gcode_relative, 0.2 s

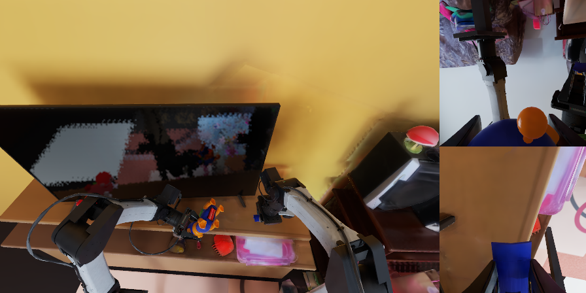R 283 -192 114, 8 16 -98, -97 -19 -11, 25. L 215 38 101, -31 -92 -22, 94 -34 9, 51. Camera -57 -34 836, 70 3 -71, 6 -100 2

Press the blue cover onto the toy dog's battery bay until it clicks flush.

T1 G91 G1 X-12.3 Y21.4 Z17.1 A2.5 B-3.1 C6.4 S21.4
T2 G91 G1 X0.0 Y0.0 Z0.0 A0.0 B0.0 C0.0 S13.9
